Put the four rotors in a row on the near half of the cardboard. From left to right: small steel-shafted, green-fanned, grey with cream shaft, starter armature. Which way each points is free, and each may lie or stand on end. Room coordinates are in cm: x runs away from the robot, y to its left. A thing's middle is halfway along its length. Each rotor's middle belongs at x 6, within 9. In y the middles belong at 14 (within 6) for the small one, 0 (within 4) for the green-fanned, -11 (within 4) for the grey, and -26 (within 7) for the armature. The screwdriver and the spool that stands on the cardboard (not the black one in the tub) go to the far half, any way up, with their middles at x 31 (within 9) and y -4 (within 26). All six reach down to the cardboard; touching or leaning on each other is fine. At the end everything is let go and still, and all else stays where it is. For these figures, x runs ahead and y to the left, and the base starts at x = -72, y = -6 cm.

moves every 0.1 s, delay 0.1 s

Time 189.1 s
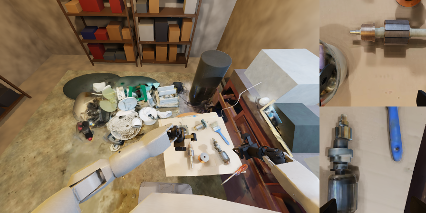C555 R627693301484589543594501533067e640614173 L539691309540591502492505400089e427641248 E500553

R502498502 L531499491500512503500e527502515
L534499488500512503495
Re509490504 L534503482499514504495
Re511489504 L531501489500512504500
L531497493501511504500
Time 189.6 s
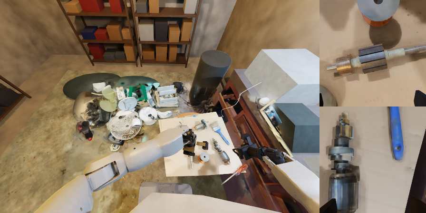C555 R628693301484589543594501533067e643612174 L553694300532594492469502405084e439641256 E500553

L529498493501511504500e530500511
L526500491500510503500e529502505
Re509490504 L524501490500508502500
Re511488505 L518502489499507502500
L513501494500505502500
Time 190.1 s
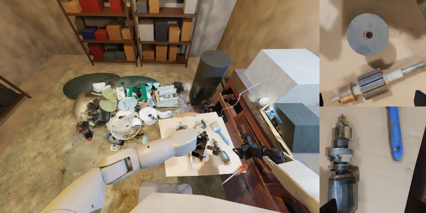C555 R627694301484589543595501533067e645610175 L565694295525596487454500411084e451640261 E500553

R503497503 L510498500501504501500
L509498499501504501500e512502498
L509500496500503501500e512504494
Re510489505 L510501494500502500500
Re511487506 L509502493499503501500
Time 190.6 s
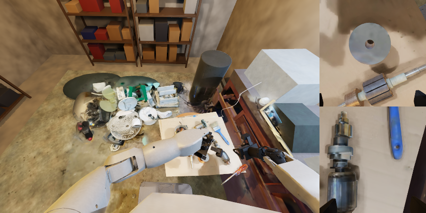C555 R628693301484589543595501533067e647608176 L569693295522597488449501414084e456640262 E500553

L507501495500503501500
L505500498
R498501498 L503499500
R498502498 L501499501
R499502499
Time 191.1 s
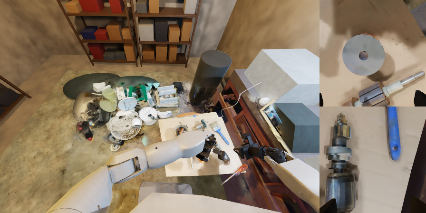C555 R629693301485589543594500533067e649605177 L571694292521597486446500416084e458640262 E500553

hold
hold
hold
hold
L503506500
L505512500
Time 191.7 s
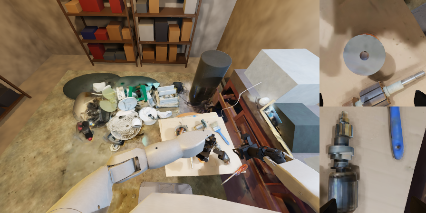C555 R628693301484589543594501533067e649605177 L571694292521597487446500416084e459640262 E500553

L509523500
L511531498
L509529494
L506520492
L502509496
